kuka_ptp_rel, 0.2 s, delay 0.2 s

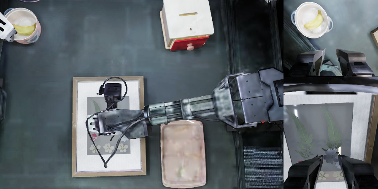R joints 8 27 -6 0 69 99, -69 -2 59, 0 -1 -100, -1 -100 1, 28. L joints 49 -18 32 0 75 -7, 187 303 167, 1 -1 -100, -57 -82 0, 24. Camera -79 -55 810, 14 -4 -99, -1 -100 4

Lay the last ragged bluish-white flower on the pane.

R: PTP_REL {A1 0.85, A2 0.59, A3 -0.83, A4 0.00, A5 0.42, A6 0.03}
R: GRIP(25.5)
L: GRIP(23.8)
